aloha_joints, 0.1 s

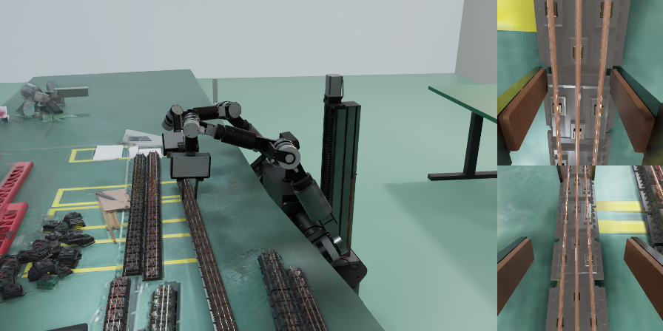R joints 49 99 119 45 36 71 -69, 537 81 80, 1 80 -60, 100 -1 0, 59. L joints 120 -97 -91 -42 -8 -104 -97, 535 247 33, 6 -5 -100, -100 -1 -6, 40. Torso joints 0. Base. Camera 718 2123 835, -20 -92 -34, -98 21 0
[2.090, -1.689, -1.596, -0.737, -0.138, -1.812, -1.699, 0.53, 0.856, 1.734, 2.082, 0.794, 0.629, 1.235, -1.208, 0.80, 0.000, 0.000, 0.000, 0.000]

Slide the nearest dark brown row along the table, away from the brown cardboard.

[2.088, -1.683, -1.596, -0.743, -0.136, -1.810, -1.695, 0.00, 0.855, 1.733, 2.082, 0.794, 0.629, 1.235, -1.208, 0.80, 0.000, 0.000, 0.000, 0.000]
